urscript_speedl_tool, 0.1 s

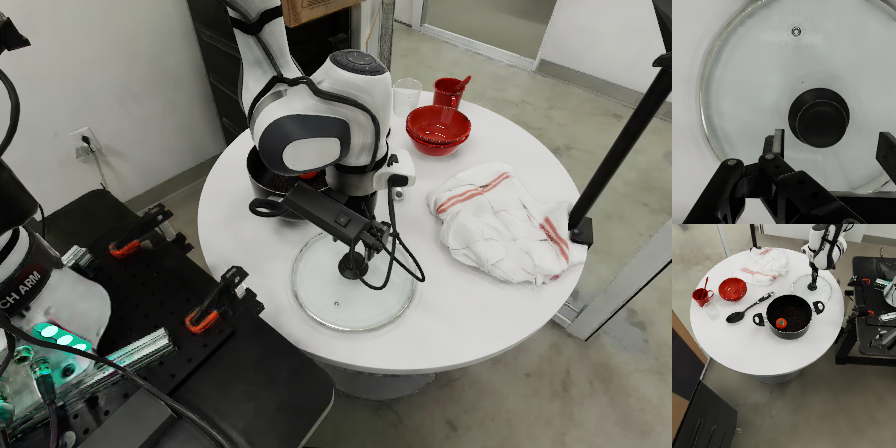R 11 549 421, 0 100 0, -76 0 65, 70. Camera 648, -3 76 65, 100 4 0

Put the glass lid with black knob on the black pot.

speedl(in_tool([0.000, 0.000, 0.114, 0.00, 0.00, 0.00]), a=5)
rq_move(53)
